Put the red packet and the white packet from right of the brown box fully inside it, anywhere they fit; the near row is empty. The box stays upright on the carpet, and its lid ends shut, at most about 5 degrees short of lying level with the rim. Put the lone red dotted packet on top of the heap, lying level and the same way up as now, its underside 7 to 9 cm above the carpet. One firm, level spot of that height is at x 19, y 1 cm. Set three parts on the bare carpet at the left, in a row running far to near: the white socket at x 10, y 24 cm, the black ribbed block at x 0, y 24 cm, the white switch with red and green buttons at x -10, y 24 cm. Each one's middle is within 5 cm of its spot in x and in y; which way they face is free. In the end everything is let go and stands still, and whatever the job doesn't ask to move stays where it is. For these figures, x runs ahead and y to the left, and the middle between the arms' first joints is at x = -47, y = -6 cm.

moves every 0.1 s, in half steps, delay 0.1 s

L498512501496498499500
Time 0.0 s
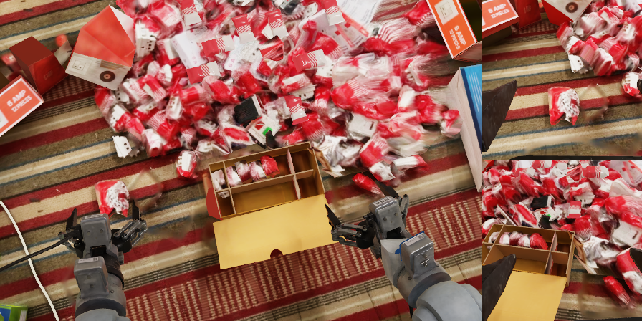C575 R552774309464558573590501543101e623699180 L443776303485558580599502517102e470721154

L498522501492496498500
L495550505483492494494e480516530
L492572506477490492494e473524547
L487594509469488492490
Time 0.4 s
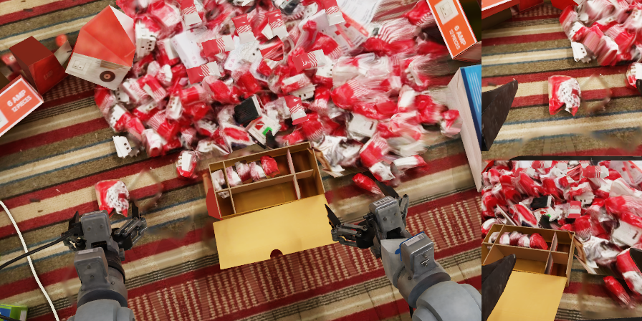C575 R552774309464558573590501543101e623699180 L442783303483566574598501521099e467723159

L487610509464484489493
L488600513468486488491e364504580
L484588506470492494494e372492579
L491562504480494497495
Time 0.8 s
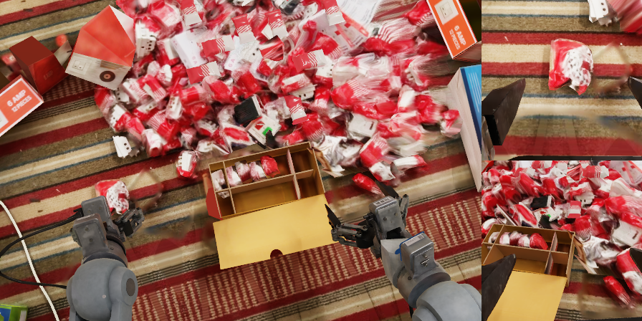C575 R552774309464558573590501543101e623699180 L439803304483582554595498532088e453727173

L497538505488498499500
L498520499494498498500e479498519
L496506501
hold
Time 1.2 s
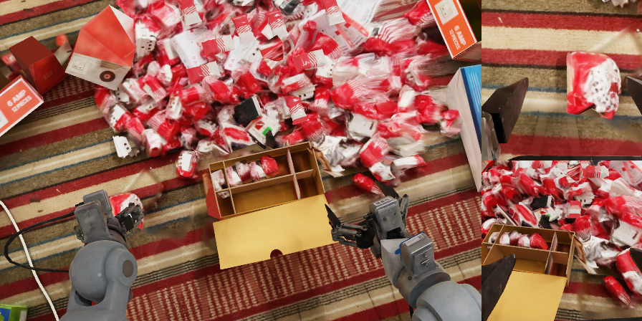C575 R552774309464558573590501543101e623699180 L438810305483586547594500535085e445727180

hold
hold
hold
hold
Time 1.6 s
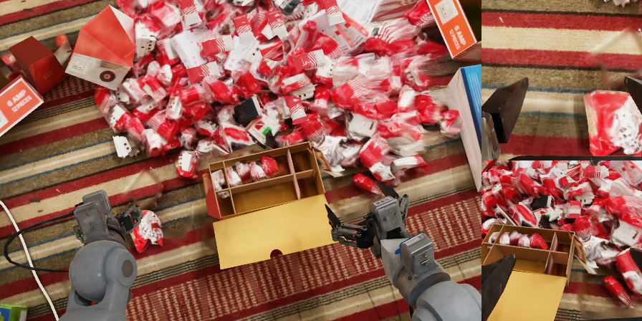C575 R552774309464558573590501543101e623699180 L438810305483586547594500534085e445726180

hold
L512502495500498500500
L521504489500496500500
L552510474498490499500e516502488
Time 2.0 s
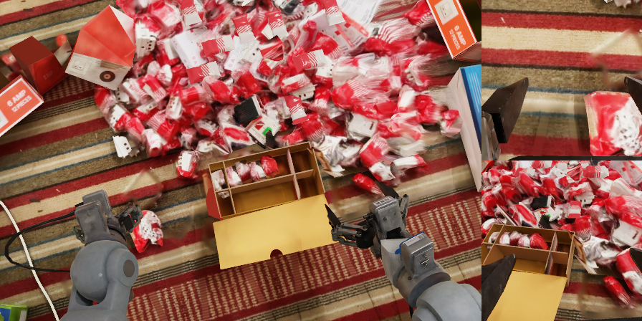C575 R552774309464558573590501543101e623699180 L439810305482586547593500536085e446727180

L572514463498484499500e525504484
L577526466501486498500
L566536469501488498500
L533554477498494499500e505504503
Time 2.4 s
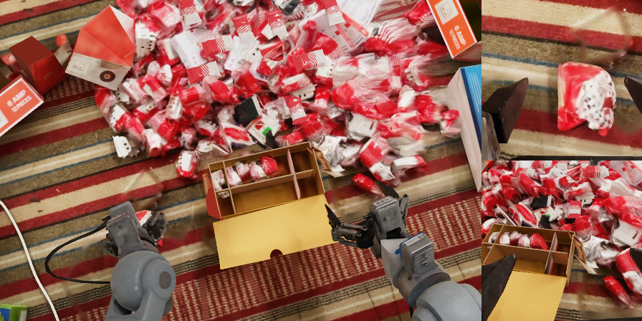C575 R552774309464558573590501543101e623699180 L451814299477586546589500545085e451728178

L514566487e483500516
L493552496
L499534498
L500516500500500500460
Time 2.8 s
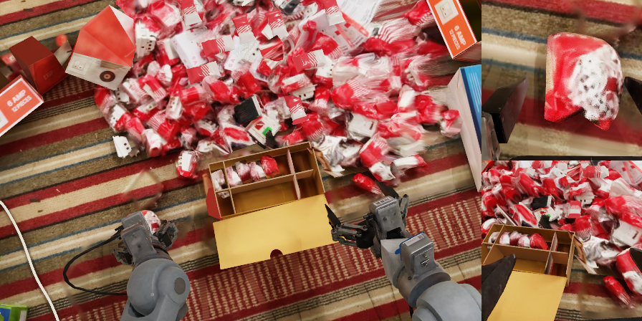C575 R552774309464558573590501543101e623699180 L453824297476586544588500547085e451729180

L502506501500500500460
L501502502500500500460e486496505
L502500501501500498460e486496505
L500500500500502500460
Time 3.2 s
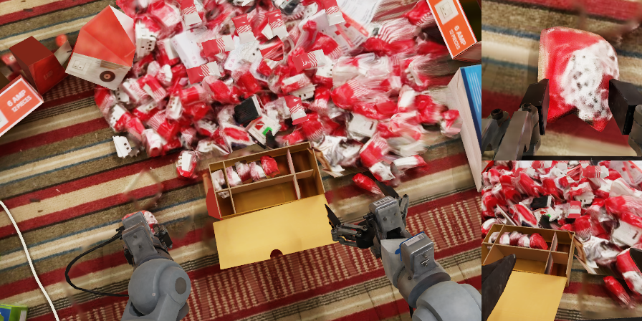C575 R552774309464558573590501543101e623699180 L453825297476586544588500547043e451729181

L502502499500502500460
L502502499500500500460
L501502496500500500460
hold
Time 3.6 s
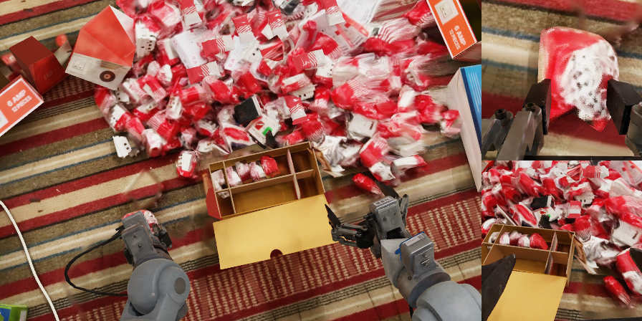C575 R552774309464558573590501543101e623699180 L453825297476586545588500547042e450728181

L502486501
L501472502
L500432515
L498402522
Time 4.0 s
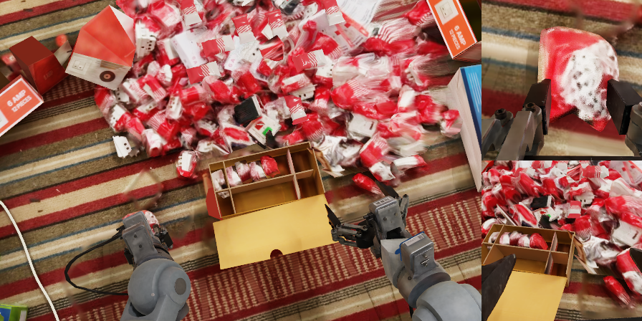C575 R552774309464558573590501543101e623699180 L454822297477587544589501546042e449728181

L502384556e475498531
L506386580e476506562
L504412619
L512446637
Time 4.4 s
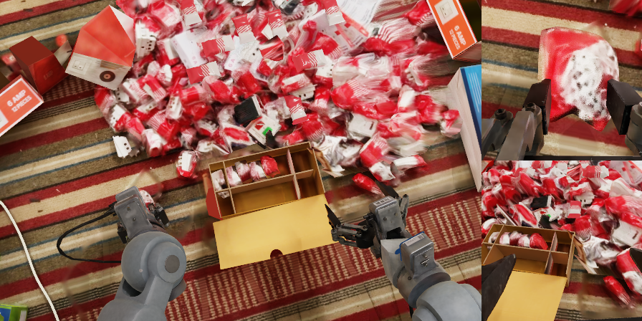C575 R552774309464558573590501543101e623699180 L454802307476587543588501547042e447729188

L510476639
L503490639e494492643
L504496637e487478645
L497494640
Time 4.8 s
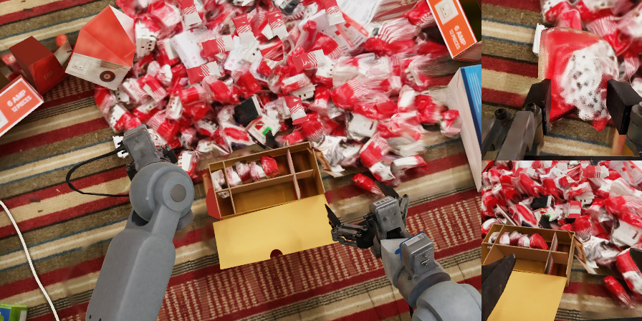C575 R552774309464558573590501543101e623699180 L457798335478587545589499546042e450730214

L505496640
L502498637
L496516611e508444620
L494532587e504442604
